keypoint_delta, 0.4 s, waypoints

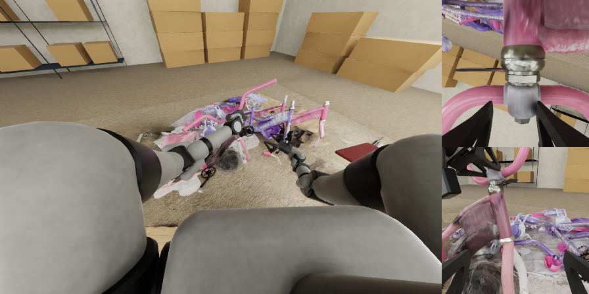R 295 513 555, -77 -10 63, 63 1 77, 89. L 73 430 655, -13 49 86, -89 33 -32, 41. Base. Camera 841, 0 73 69, 100 0 0

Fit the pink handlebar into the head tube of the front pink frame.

R500500500503499504497500496 L505497490495503497509498501 B500500500
